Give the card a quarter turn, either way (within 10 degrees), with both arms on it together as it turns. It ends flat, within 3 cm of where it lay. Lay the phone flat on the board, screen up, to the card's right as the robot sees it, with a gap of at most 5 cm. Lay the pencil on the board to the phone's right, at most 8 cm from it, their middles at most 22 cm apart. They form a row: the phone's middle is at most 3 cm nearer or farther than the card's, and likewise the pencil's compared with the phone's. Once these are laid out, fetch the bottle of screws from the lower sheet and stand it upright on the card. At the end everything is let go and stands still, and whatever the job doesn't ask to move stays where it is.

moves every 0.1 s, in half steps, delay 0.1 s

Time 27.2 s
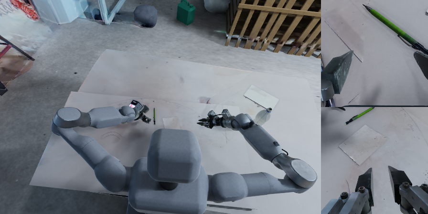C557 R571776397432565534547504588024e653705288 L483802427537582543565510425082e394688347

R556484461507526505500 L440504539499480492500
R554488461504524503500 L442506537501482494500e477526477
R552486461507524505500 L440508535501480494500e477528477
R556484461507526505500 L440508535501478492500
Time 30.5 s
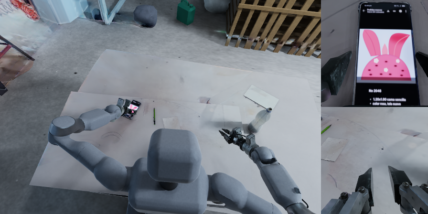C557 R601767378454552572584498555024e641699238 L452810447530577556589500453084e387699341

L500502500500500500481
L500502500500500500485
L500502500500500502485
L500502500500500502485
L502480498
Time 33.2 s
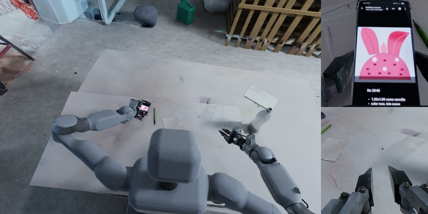C557 R601767378454552572584498555024e641699238 L477801438527577558590501457078e391701345

L550502478e514516518
L556504479e521522526
L579502470498500498490
L552500480
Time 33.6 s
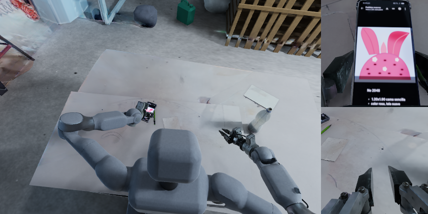C557 R601767378454552572584498555024e641699238 L488801434527577558590500457078e395703351

L548500480
L556502479
L579502468498500498490
L550502480e523524521
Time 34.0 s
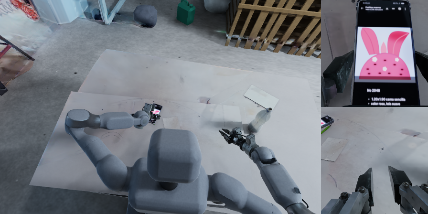C557 R601767378454552572584498555024e641699238 L497801431527577558591500458078e400705356

L546502482e523530519
L556502479
L575502471
L548502480500500500490
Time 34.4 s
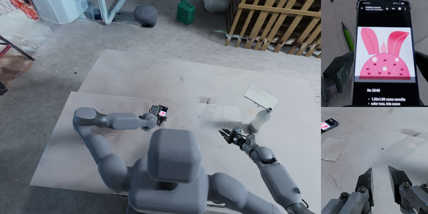C557 R601767378454552572584498555024e641699238 L510801427527577558591500458078e408709363

L546502480
L558502479
L577500473500500500490e556536529
L544502485e534532516
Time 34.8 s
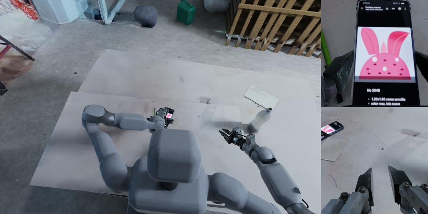C557 R601767378454552572584498555024e641699238 L519801423526577558591500459078e416711368

L546504482
L554502481
L575500473498500498490
L544502485
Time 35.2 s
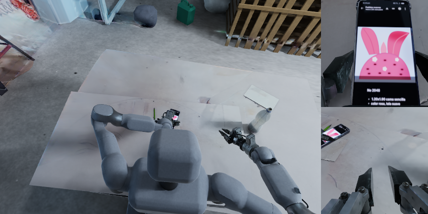C557 R601767378454552572584498555024e641699238 L532801418526577558592500460078e427717372

L543502487e542522511
L554502481500496502490
L577502471
L548502482
